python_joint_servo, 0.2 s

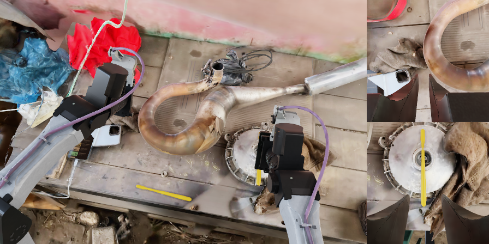R joints 10 91 78 -36 5 3, 406 -251 177, 67 3 -74, 7 -100 3, 44. L joints -21 107 101 -39 -13 -13, 472 163 209, 73 -4 -68, -5 -100 1, 14. Camera 62 -86 1006, 43 9 -90, 21 -98 0
right.servo_j([0.176, 1.581, 1.357, -0.621, 0.088, 0.058])
right.gripper.move(0.044)
left.servo_j([-0.359, 1.860, 1.762, -0.676, -0.219, -0.218])
left.gripper.move(0.014)

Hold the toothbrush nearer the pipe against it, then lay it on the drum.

finish()
